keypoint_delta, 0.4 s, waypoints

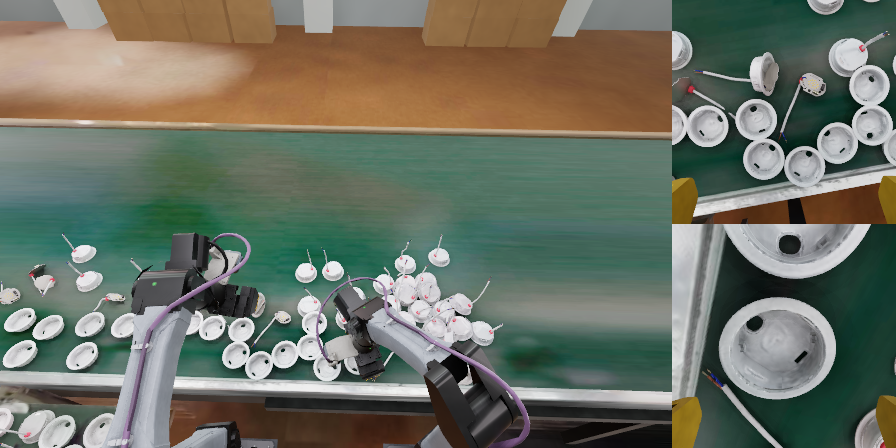R 73 836 302, -1 100 6, -32 -6 95, 87. L -235 626 347, 11 89 44, 98 -3 -18, 87. Camera 902, 0 74 68, 100 -1 0

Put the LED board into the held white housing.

R524468490470509514527487531 L537532488529480489554487536
